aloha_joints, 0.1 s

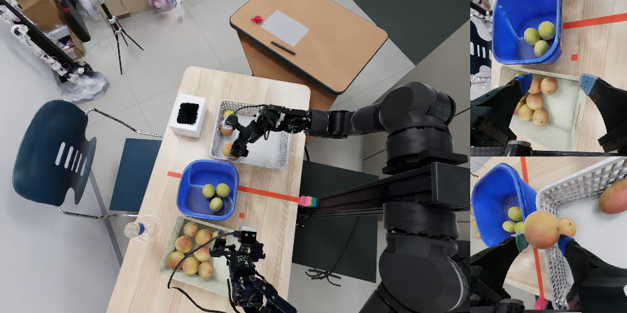R joints 18 16 -10 81 43 -17 -63, 369 -114 121, 47 34 -82, -14 -88 -45, 48. L joints -42 -60 66 81 -10 -41 -6, 313 164 136, 30 -56 -77, -94 -7 -32, 77. Camera 314 132 850, 6 -29 -95, -98 -20 0
[-0.726, -1.041, 1.160, 1.411, -0.173, -0.707, -0.110, 0.82, 0.321, 0.273, -0.174, 1.406, 0.756, -0.295, -1.095, 0.51]

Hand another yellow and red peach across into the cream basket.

[-0.653, -1.130, 1.114, 1.562, -0.384, -0.663, -0.122, 0.83, 0.205, 0.285, -0.160, 1.603, 0.870, -0.175, -1.141, 0.19]
